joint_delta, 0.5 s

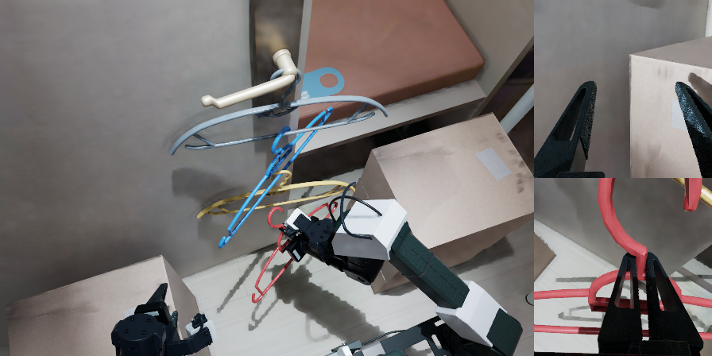R joints 34 153 -37 -83 -5 3, 392 -89 52, 74 39 -55, 47 -88 1, 7. L joints -26 88 -20 -27 1 74, 281 204 243, 67 -32 -67, -70 4 -72, 57. Camera 78 87 1119, 39 -16 -91, -38 -93 0

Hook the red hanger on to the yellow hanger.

R467520438508513476493 L501500499502499501501
